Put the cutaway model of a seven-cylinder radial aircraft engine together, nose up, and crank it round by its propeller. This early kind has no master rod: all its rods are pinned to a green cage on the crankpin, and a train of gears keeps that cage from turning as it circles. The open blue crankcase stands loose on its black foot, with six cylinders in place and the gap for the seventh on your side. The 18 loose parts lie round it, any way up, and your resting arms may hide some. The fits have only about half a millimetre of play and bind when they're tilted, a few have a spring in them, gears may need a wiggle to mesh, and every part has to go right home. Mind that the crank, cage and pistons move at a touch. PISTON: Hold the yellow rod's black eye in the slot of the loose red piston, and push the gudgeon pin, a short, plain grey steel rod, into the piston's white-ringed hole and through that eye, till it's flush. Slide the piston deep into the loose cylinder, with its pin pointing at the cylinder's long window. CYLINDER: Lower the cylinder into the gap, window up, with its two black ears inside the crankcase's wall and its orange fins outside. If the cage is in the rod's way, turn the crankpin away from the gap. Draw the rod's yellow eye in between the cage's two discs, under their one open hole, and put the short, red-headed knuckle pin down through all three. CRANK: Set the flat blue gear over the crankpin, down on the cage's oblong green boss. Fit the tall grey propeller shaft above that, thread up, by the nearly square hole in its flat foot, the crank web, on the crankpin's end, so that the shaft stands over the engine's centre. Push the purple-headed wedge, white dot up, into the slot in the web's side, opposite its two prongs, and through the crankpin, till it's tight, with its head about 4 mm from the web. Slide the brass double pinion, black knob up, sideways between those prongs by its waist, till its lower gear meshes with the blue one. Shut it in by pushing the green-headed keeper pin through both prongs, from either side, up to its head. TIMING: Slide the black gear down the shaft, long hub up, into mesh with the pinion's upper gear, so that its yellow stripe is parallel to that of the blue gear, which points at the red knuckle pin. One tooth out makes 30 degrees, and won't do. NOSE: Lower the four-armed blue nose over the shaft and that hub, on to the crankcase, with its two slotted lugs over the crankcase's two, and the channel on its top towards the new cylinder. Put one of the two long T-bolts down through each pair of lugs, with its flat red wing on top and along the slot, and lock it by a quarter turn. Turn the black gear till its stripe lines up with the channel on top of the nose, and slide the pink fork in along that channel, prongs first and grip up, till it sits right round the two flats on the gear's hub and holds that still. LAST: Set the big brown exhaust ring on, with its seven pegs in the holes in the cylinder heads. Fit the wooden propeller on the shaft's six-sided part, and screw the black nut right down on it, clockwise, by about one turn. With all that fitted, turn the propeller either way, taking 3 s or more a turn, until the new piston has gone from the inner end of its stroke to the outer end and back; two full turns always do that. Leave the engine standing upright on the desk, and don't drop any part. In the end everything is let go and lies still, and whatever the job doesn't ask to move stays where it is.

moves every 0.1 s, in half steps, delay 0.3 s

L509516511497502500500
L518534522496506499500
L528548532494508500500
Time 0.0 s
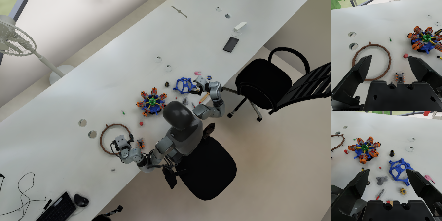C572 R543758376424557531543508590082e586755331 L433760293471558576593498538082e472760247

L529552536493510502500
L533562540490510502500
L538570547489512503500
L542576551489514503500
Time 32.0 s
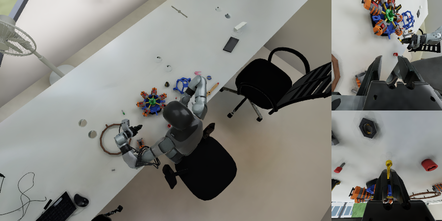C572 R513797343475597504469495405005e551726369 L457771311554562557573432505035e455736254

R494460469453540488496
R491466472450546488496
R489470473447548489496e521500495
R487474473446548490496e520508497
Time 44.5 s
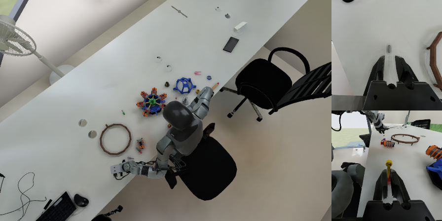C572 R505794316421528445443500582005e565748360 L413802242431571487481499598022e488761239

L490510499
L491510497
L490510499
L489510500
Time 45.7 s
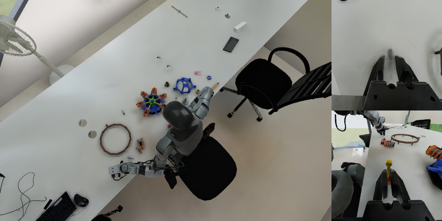C572 R505794316421528445443500582005e565748360 L409806240430571487481499598022e484762241

L502508504
L503508503
L503508503
L504508504
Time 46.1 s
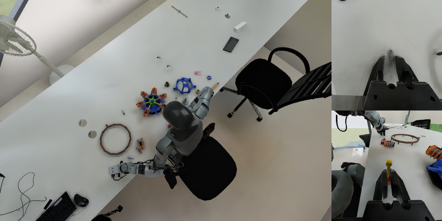C572 R505794316421528445443500582005e565748360 L408807240429570487481499598022e483762242

L504508504
L500500500500500500500
hold
hold
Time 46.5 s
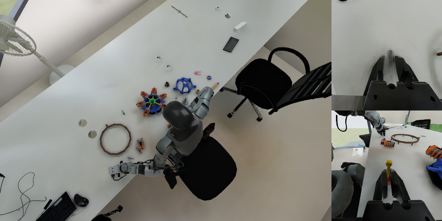C572 R505794316421528445443500582005e565748360 L408807240429569487481499598022e483762242

hold
L500500500500500500485
L500498500500500500485
L500498500500500500485
L501498501500500500494
L500498500500500500495
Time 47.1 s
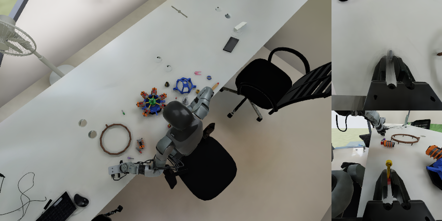C572 R505794316421528445443500582005e565748360 L408807240429569487481500598007e483762242

L500498500500500500495
L499498499500500500495
hold
hold
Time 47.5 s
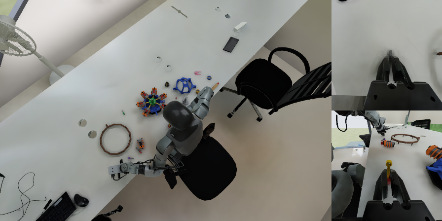C572 R505794316421528445443500582005e565748360 L408807240429570487482500598006e483762242

hold
hold
L501474501
L502448504500502503495
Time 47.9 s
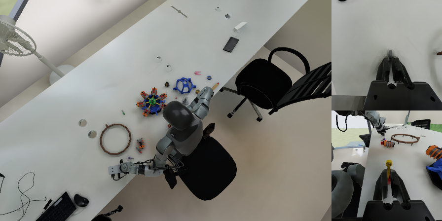C572 R505794316421528445443500582005e565748360 L408807240430570487482500598006e484762241

L505442532502518507495
L507450559503532508495
L515468577502542510495
L519476584503546508495
L526482591503552511495
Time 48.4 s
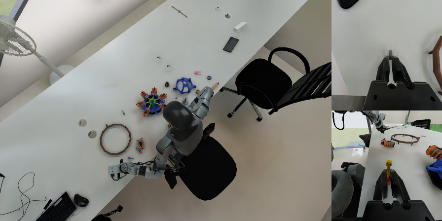C572 R505794316421528445443500582005e565748360 L410800243428569492490501599006e485760238

L533482593502556513495
L539484595502560513495
L543486597502562513495
L548488595503562511495
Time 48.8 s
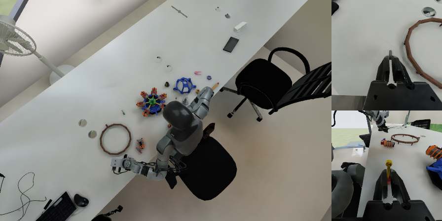C572 R505794316421528445443500582005e565748360 L414797257426566514519500598006e489757236

L552488594502562513495e514496494
L557488591502562510495e511496494
L563490588502562510495
L571494582500564508495
